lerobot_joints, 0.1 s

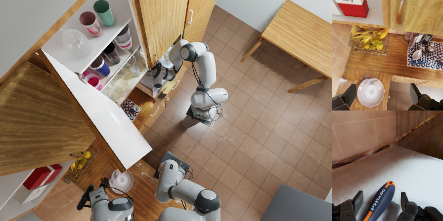R joints -50 59 38 -122 -148 104 151, 605 -534 341, 57 -71 -41, -80 -60 -7, 67. L joints 13 -52 23 -153 5 130 28, 350 519 780, 50 2 -87, 1 -100 -1, 89. Camera 126 84 1785, 9 -16 -98, -88 -48 0
{"right_j1.pos": -50.5, "right_j2.pos": 58.7, "right_j3.pos": 37.9, "right_j4.pos": -122.1, "right_j5.pos": -147.7, "right_j6.pos": 104.0, "right_j7.pos": 151.4, "right_grip.pos": 75, "left_j1.pos": 12.6, "left_j2.pos": -51.9, "left_j3.pos": 22.8, "left_j4.pos": -152.7, "left_j5.pos": 5.0, "left_j6.pos": 129.7, "left_j7.pos": 28.2, "left_grip.pos": 100}

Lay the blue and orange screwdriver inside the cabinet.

{"right_j1.pos": -50.4, "right_j2.pos": 58.7, "right_j3.pos": 37.9, "right_j4.pos": -122.1, "right_j5.pos": -148.0, "right_j6.pos": 104.2, "right_j7.pos": 151.4, "right_grip.pos": 28, "left_j1.pos": 12.6, "left_j2.pos": -51.9, "left_j3.pos": 22.8, "left_j4.pos": -152.7, "left_j5.pos": 5.0, "left_j6.pos": 129.7, "left_j7.pos": 28.2, "left_grip.pos": 100}
